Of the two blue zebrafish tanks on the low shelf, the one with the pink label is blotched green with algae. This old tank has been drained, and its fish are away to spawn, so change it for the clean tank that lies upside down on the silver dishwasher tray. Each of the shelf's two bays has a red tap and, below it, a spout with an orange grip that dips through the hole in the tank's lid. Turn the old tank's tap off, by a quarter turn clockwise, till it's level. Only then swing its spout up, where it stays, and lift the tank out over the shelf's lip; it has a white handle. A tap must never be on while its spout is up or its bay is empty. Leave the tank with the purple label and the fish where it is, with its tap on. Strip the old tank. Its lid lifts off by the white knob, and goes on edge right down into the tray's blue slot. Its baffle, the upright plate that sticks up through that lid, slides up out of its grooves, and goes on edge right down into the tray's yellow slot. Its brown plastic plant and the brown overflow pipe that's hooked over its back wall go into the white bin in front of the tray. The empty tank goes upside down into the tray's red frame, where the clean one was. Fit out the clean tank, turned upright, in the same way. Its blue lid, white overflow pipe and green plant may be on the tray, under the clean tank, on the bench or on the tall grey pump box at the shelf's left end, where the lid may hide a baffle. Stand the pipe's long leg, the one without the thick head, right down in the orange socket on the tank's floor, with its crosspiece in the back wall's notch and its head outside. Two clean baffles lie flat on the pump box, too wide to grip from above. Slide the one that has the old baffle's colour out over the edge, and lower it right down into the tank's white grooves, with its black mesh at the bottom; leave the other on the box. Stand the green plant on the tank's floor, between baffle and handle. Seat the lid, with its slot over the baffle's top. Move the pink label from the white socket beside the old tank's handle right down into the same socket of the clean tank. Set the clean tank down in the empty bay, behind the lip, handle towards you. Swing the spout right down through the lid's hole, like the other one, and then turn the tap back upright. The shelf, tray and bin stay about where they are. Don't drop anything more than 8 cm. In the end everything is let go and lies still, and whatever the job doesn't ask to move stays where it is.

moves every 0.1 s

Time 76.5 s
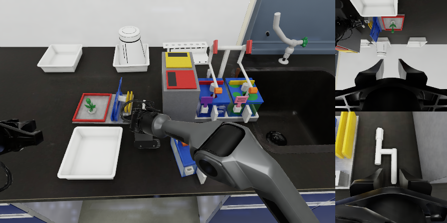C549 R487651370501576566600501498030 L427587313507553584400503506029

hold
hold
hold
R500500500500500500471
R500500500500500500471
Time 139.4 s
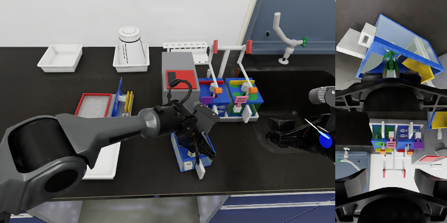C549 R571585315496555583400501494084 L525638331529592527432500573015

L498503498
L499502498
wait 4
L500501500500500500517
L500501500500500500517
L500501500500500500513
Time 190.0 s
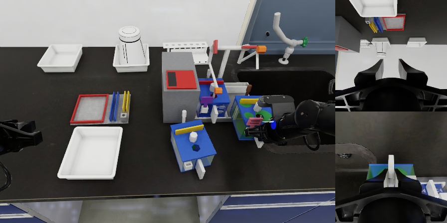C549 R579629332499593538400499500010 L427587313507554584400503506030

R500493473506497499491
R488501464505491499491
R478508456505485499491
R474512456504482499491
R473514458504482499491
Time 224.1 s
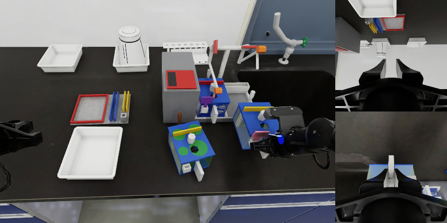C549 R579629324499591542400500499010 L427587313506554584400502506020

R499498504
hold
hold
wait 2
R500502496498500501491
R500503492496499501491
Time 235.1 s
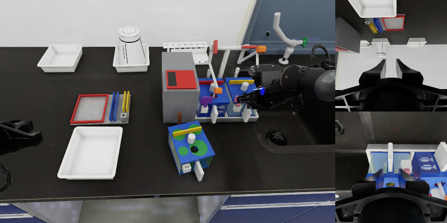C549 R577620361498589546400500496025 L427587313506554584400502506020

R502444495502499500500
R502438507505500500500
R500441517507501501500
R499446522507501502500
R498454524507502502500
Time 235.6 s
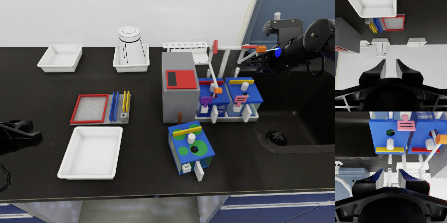C549 R577588372497577563400501495025 L427587313506554584400502506020

R497462526507502502500
R498480521505502502500
R499492517503501502500
R501505508
R502511503
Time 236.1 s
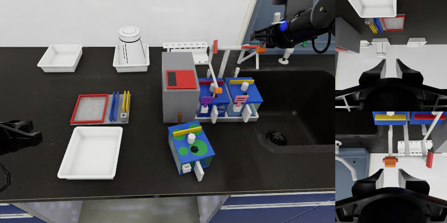C549 R577575381498569572400500497025 L427587313506554584400502506020

R501513500497500501500
R501514499496501501500
R501514499496501501500
R501514499496501501500
R501514499496500501500
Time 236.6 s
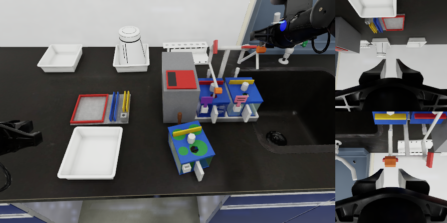C549 R577576381498569573400500497025 L427587313506554584400502506020

R501513498496500501500
R501510498497500500500
R501507498
R501504498
R501502499
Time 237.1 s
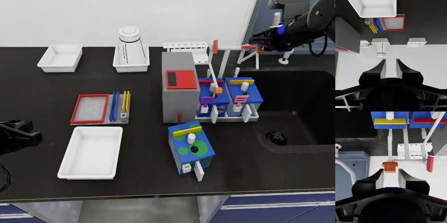C549 R577578381497570571400499497025 L427587313506554584400502506020

hold
hold
hold
R501502505501500500512
R500504512502500500512
R499507516502500500506
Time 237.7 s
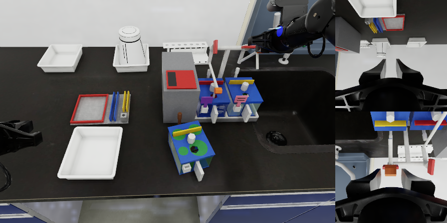C549 R577580381497571570400499497036 L427587313506554584400502506020

R498507519503500500500
R497504517504500500500
R497501515504500500500
R498498508503500500500
R499495501501500500500
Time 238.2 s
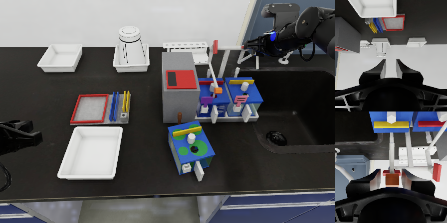C549 R577586386498572570400499498037 L427587313506554584400502506020

R498493500
R498492500
R498492500
R498492500
R498492500
R498492500
R498493500
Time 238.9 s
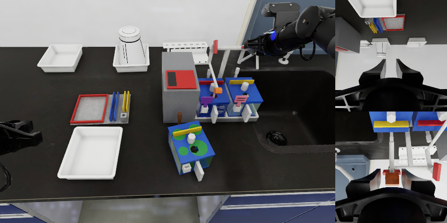C549 R577586386498572570400499498037 L427587313506554584400502506020

R498494500
R498496500
R498497500
R499497500
R499497500
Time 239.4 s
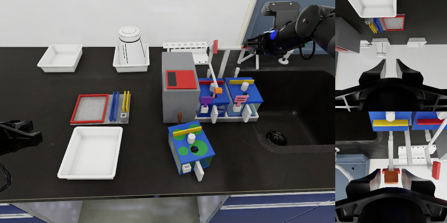C549 R577585386497571570400499498037 L427587313506554584400502506020

R500498499
hold
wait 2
R501502500
hold
hold
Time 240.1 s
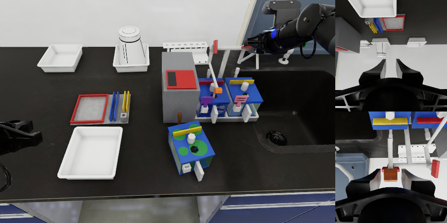C549 R577584386497571570400499498037 L427587313506554584400502506020

R500501500500500500464
R500502500500500500464
R500502500500500500478
R500501500500500500479
R500501500500500500479
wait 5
R501503497
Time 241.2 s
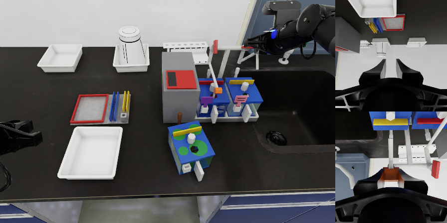C549 R577584386498571570400499498022 L427587313506554584400502506020

R501506494
R502516487497500500490
R503523483494500500490
R504529481492501500490
R504532482492501499490
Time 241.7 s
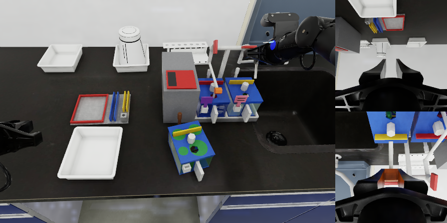C549 R577592380498575566400499498022 L427587313506554584400502506020

R503537484491501499490
R503540486490500499490
R502541488490500499490
R502542490490500499490
R501544492490500499490
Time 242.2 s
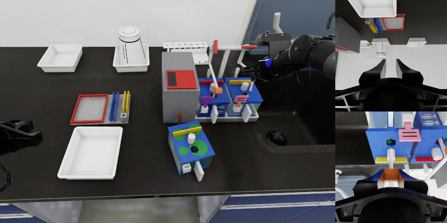C549 R577604374498582558400500498022 L427587313506554584400502506020

R500545494490499499490
R499539497492499500490
R498533499494499500490
R499520499496500500490
R500510499497500500490
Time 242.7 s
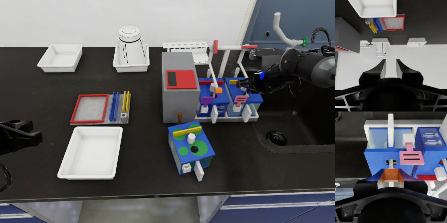C549 R577615372499586552400500498022 L427587313506554584400502506020

R500506499
R500506499
R500506499
R500506499
R500506499
R500506499
R500505499
R500504499
R500504499
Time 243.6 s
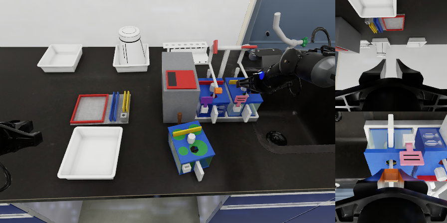C549 R577615372498586551400500498022 L427587313506554584400502506020

R500504499
R500504499
R500504499
R500503499
R500503499
R500503499
R500503499
R500503499
R500502500
R500502500
R500502500
R500502499
hold
R500502500
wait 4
R500502500500500500516
R500502500500500500516
R500502500499500500513
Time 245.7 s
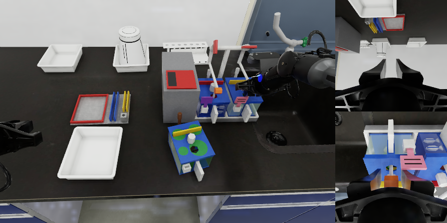C549 R577618372498587549400500498035 L427587313506554584400502506020

R500492501
R500489500
R500490500
R500491500
R500492500
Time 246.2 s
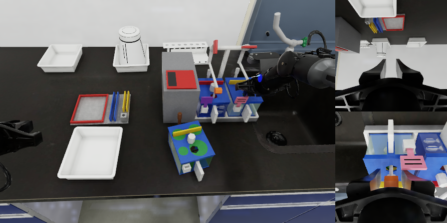C549 R577618372498587548400499498036 L427587313506554584400502506020

R500493500
R501490496
R502489490499501500500
R502482486499503502500
R503477483499505503500
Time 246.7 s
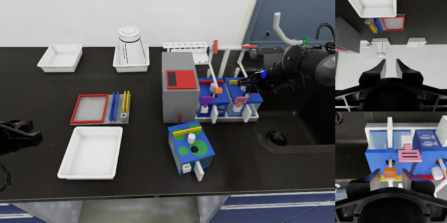C549 R577611369498587550400499498036 L427587313506554584400502506020

R503471496504514510500
R503467510509522516500
R503472523511530524500
R502476530511534528500
R502477535512535531500
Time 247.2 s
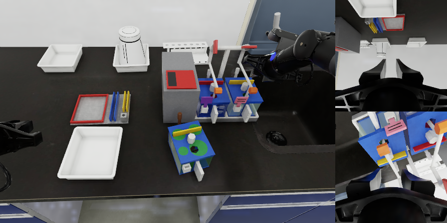C549 R577600373496581558406478525036 L427587313506554584400502506020

R501479537513535532500
R499481538513534534500
R498480539514533535500
R498479540514531535500
R498478541515530536500
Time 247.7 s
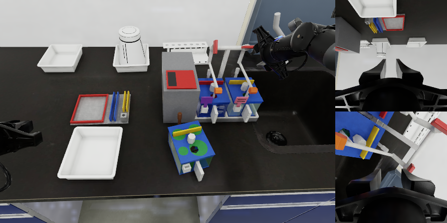C549 R577592386496569572446438557036 L427587313506554584400502506020

R498482539513526533500
R498485537513523531500
R498491529510516522500
R499494522508512516500
R501495513505506508500
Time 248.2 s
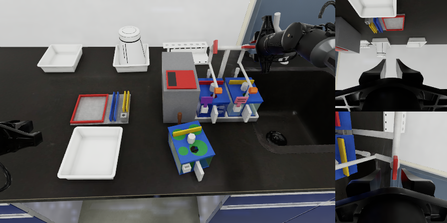C549 R576590398496560580495420560036 L427587313506554584400502506020

R502495507504503503500
R503493505504501500500
R502493505504501499500
R502493505504501499500
R503493505504501499500
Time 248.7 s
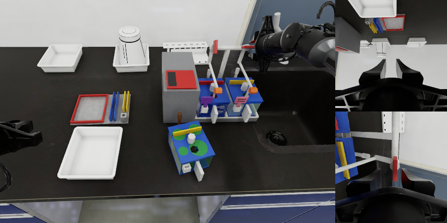C549 R576590398496560580498420560036 L427587313506554584400502506020

R502493505504500498500
R502493505504500498500
R502494505504500498500
R501495504504500499500
R501497502
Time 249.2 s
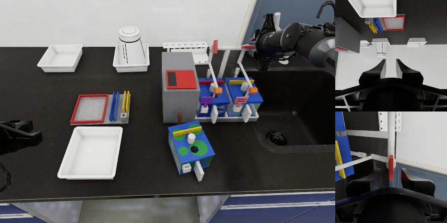C549 R577589399497558582497418558036 L427587313506554584400502506020

hold
hold
R500502499
hold
hold
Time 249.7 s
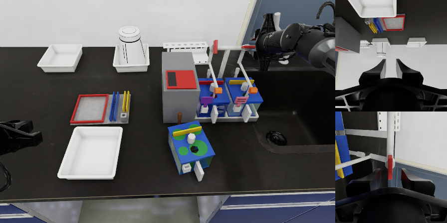C549 R577588399497557582496418557036 L427587313506554584400502506020

hold
hold
hold
hold
R499501503499499500494
R497503507499499499494
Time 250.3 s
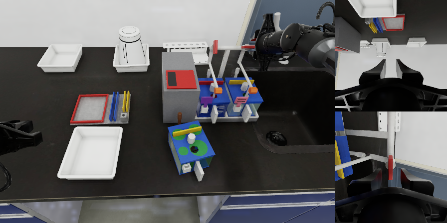C549 R577588400497557582496418556033 L427587313506554584400502506020

R497507512
R496512514
R496513513
R496511512
R498506508
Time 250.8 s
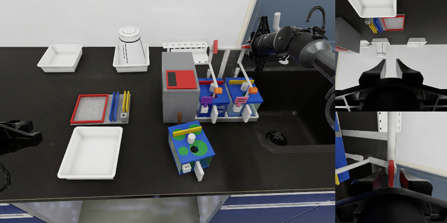C549 R576593405497557582496418557031 L427587313506554584400502506020

R500503504499501501500
hold
hold
hold
hold
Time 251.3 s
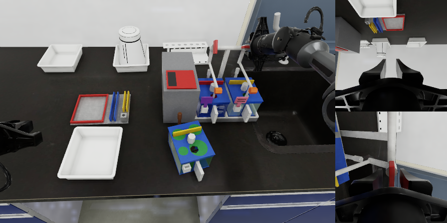C549 R576594406497557582498418557031 L427587313506554584400502506020

hold
hold
R500501500500499500469
R500501500500499500469
R500500500500499500484
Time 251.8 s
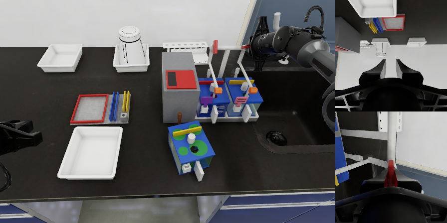C549 R577593406497557582496418557009 L427587313506554584400502506020

R500500500500500500492
R500501500500500500492
R500500500500500500492
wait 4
R500500500500498496492
R500500500500495493492
R500501500501489483492
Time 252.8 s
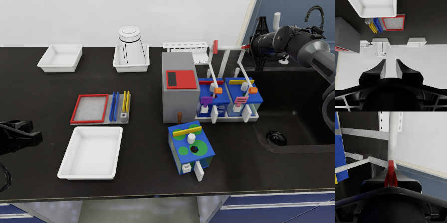C549 R577593406497558582490418557009 L427587313506554584400502506020

R500501500501484474492
R500501500501480468492
R500500500502478464492
R500500500502476462492
R500500500502476461492
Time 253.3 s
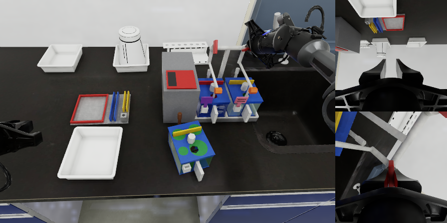C549 R577593406497558582441433545009 L427587313506554584400502506020

R500500500502476461492
R501500500502476461492
R501500500502476461492
R501500500502476461492
R501501500502478463492
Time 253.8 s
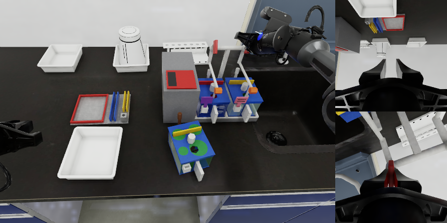C549 R576593406497558582404475515009 L427587313506554584400502506020

R502501500502479466492
R502501500502484474492
R502501499501489481492
R501501499501495491492
R500501500501497495492
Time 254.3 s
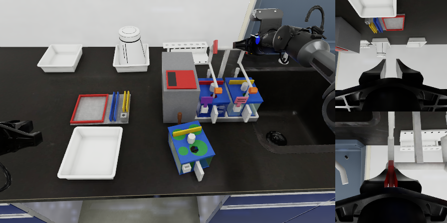C549 R576593406497558582400500497009 L427587313506554584400502506020

R500501500500497495492
R500501500500497495492
R500501499501497495492
R500501499501497495492
R500501500500497495522 L508505501500502499518
R500501500500498495522 L516509502500505498518
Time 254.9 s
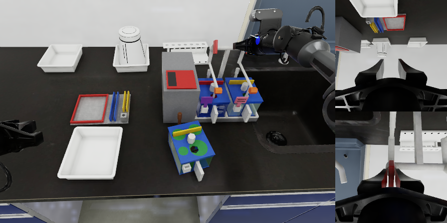C549 R576593406497557582400502495014 L427587313507554584400503507029

R500501500500499497516 L533516506500511497509
L546523509501516496500
R500496494500503504500 L561528512502521496500
R501492489500503504500 L570530514503523496500
R502487477500502503500 L576530513504523496500
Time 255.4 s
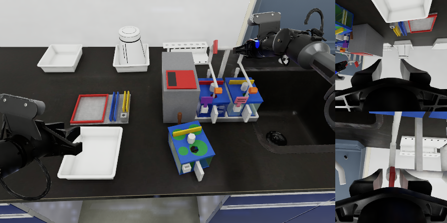C549 R577595403498560580400506493030 L450597318531553579406506533038

R503479468501502502500 L577528512506521495500
R499481452499502502500 L578523511508519495500
R495486440497502502500 L578518512511517495500
R494495430495502502500 L576515511513514495500
R495501424495502502500 L577512511514513494500
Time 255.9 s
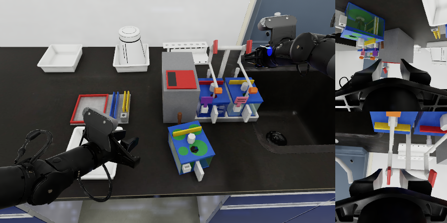C549 R576590379499563577400506494030 L482612322553546571418507557038

R495506421495502503500 L577507512516512492500
R496509421496502503500 L577504511518511491500
R496512420496502502500 L571500509518509490500
R496515419495502502500 L565495508518508489500
R496514421497502502500 L548488506515505490500
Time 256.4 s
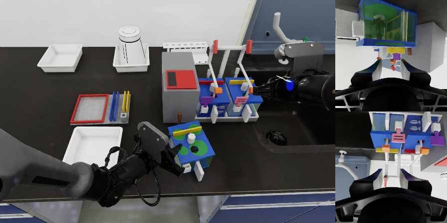C549 R573589344499564576400504495030 L511623326566531569427501569038

R496514422497501503500 L534482504513504491500
R497513431498501503500 L518478502509502493500
R497513441499500503500 L508476502506501494500
R498510459499501503500 L504474501505501495500
R499509473499501502500 L503473500505501495500
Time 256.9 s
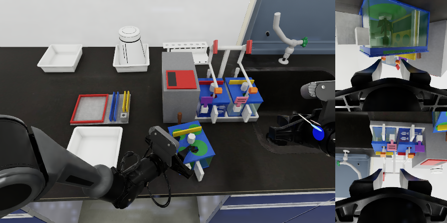C549 R572586317496557582400503494030 L517626326568527569429500570038

R500504487500501502500 L503472500505501494500
R501500496501501502500 L503472501505501494500
R500504502 L503472501505501495500
R500509505495501501500 L503473501505501495500
R501512506494502501500 L503475500504501495500
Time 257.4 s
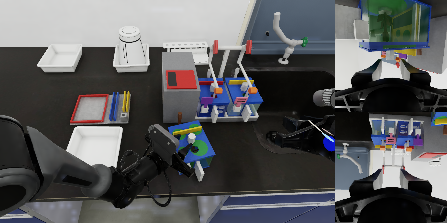C549 R571583314495552586400502493030 L517623327568524569429500570038

R501513507494502501500 L502482500503500496500
R500513507494502501500 L501490499
R500513507494501501500 L501496499
R500511505495501501500
R500508504496500501500
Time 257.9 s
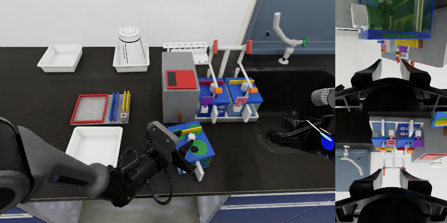C549 R571584314496554584400501494030 L517619327569520570429500570038

R500505503
R500502502
hold
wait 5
L502506504499500501500
L504511508498500502500
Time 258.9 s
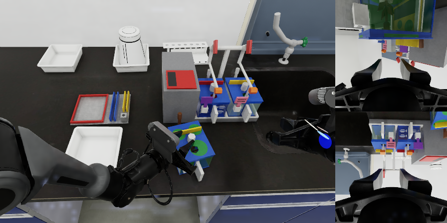C549 R571585315496555583400501495030 L518619327569520569429500571038

L507519511498500503500
L507527512496500505500
L509525513497500504500
L511519514498500503500
L511513513
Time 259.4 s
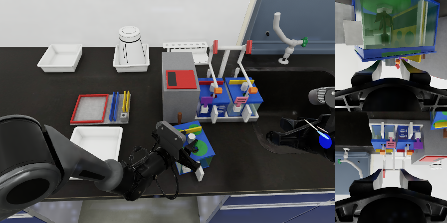C549 R571585315496555583400501494030 L522626332568523570428500570038

L510510512
L505507506
L501505501
L499504500
L499504500
L499503500
L499503500
L499504500
